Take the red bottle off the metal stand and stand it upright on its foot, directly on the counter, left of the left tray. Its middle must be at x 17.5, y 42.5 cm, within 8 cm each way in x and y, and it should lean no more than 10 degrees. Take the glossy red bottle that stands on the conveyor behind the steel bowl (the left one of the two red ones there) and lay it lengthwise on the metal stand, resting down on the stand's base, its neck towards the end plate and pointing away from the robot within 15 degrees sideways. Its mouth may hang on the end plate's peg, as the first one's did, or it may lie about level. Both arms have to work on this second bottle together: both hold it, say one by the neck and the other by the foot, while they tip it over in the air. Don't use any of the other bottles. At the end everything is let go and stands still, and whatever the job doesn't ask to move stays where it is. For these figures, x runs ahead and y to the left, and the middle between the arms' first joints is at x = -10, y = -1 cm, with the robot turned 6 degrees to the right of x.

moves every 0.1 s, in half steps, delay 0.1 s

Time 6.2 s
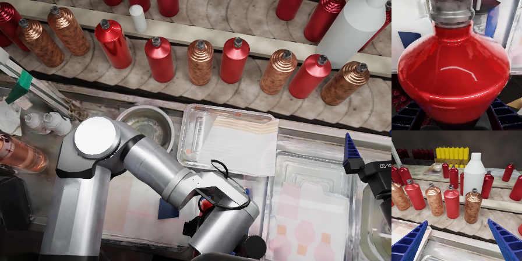C573 R605671298492525596600500508104e601683175 L511707240498600496599501483081e458638280

L406500575514496498490
L407498570514496498490
L406498573514498496490e368466467
L406500575514496496490e368466453
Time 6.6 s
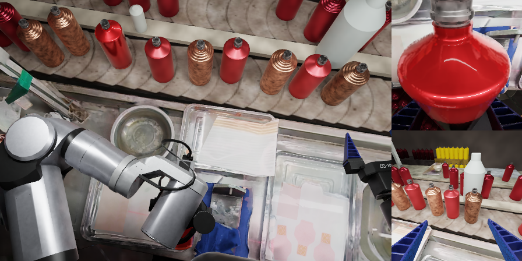C573 R605671298492525596600500508104e601683175 L491706256500600507599501485081e433633278

L404500575514494498490
L404500573514496498490
L401500571516496498490
L399502570520494497490
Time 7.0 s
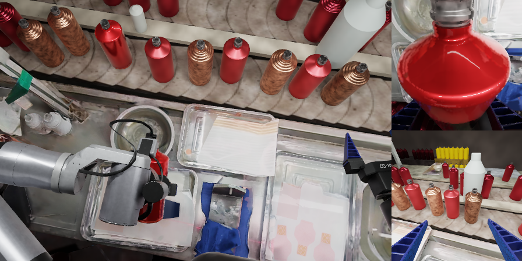C573 R605671298492525596600500508104e601683175 L471707272502599517599500487081e407625264

L396504564524494498490
L393506558524494498490
L388508551528494498490
L384508548534494499490
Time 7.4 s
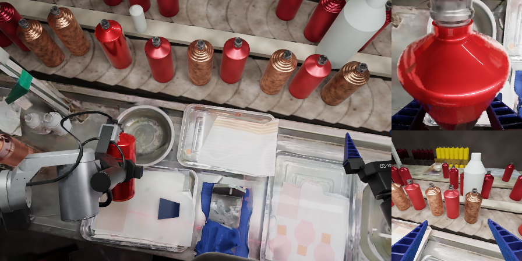C573 R605671298492525596600500508104e601683175 L449708287504593535599500490081e392615243

L385512529536494499490
L386514521540494498490
L391518504540494498490
L393518500546496497490e498494470
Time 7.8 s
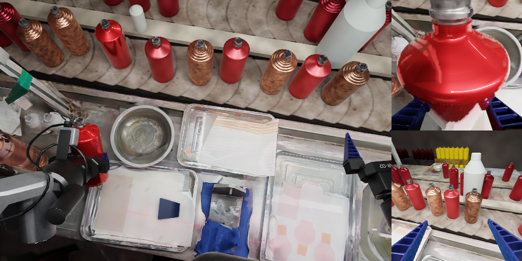C573 R605671298492525596600500508104e601683175 L428709294503580560600500494081e389605226

L387520489552496498490e493514491
L385524477560498497490
L392534466564500495490e482582545
L404542456568504492490e481622561
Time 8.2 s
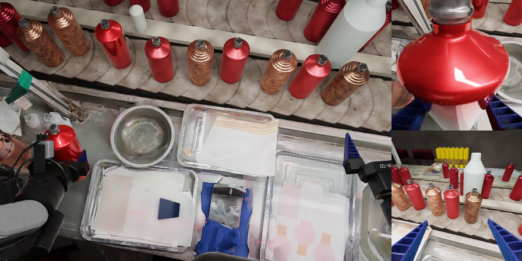C573 R605671298492525596600500508104e601683175 L411712297497563577600504501081e388609225

L436560451557508489490e485646561
L464576451541510490490e490652544
L481570464514506498490e498602512
L486538498507500503490
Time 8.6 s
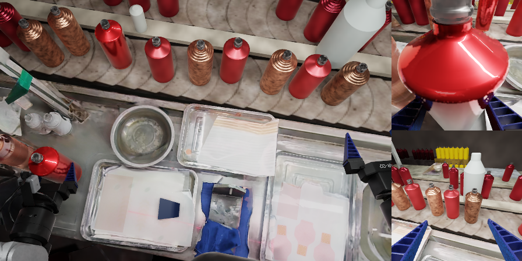C573 R605671298492525596600500508104e601683175 L401723290501539592600498499081e386629234

L494520511
L497518507
L495504507
L497496507e496500486
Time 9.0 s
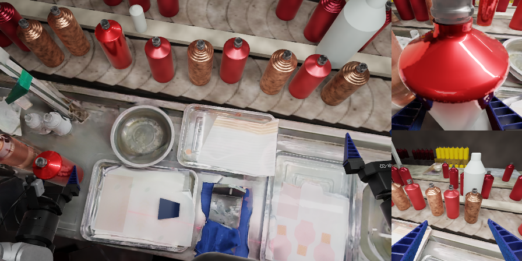C573 R605671298492525596600500508104e601683175 L400731289501538593600499499081e386638235

L495492509e496496486
L493492507
L495492507
L497492507
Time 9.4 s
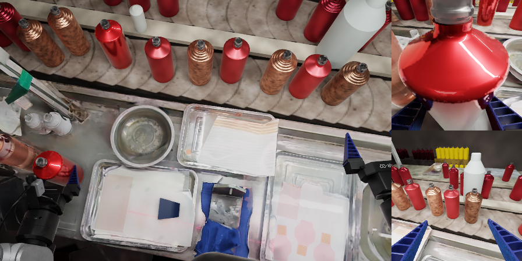C573 R605671298492525596600500508104e601683175 L400731289501538593600499499081e386638233

L497494507
L499496504
hold
hold
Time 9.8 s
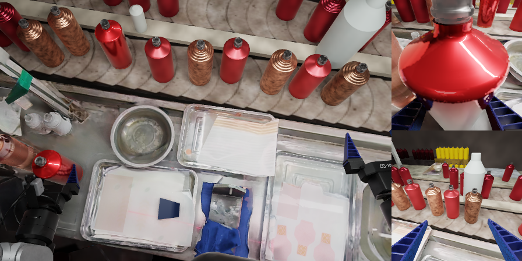C573 R605671298492525596600500508104e601683175 L399730290501537593600500499081e386638233

hold
L500504500
L500510500
L500512500
L500508500
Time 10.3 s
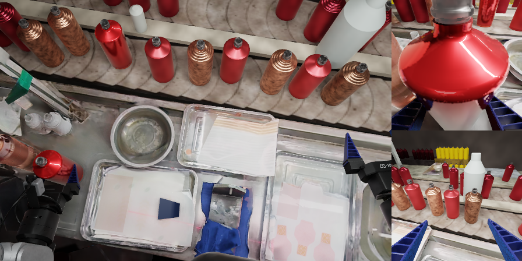C573 R605671298492525596600500508104e601683175 L399731290501536593600500499081e386639233

L500510500e496506484
L500512500e495510482
L497514496
L499514496
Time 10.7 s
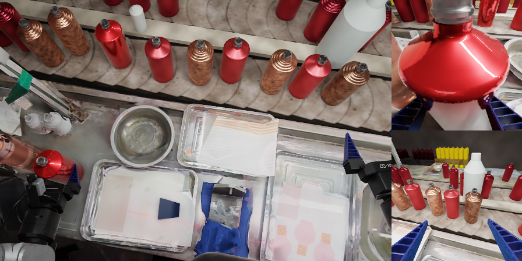C573 R605671298492525596600500508104e601683175 L399732291501535594600500499081e385641231

L500500500500500500490
L500500500
hold
hold
L500502498500500500523
